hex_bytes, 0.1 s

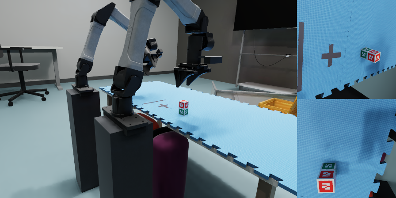R 149 148 787, -2 100 -1, -73 -2 -69, 71. L 11 118 1041, 47 72 -52, 51 -70 -51, 70. Camera 312, 0 27 96, 100 -1 0

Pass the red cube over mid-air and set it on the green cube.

80080080080080080009E8008008008008008000B9
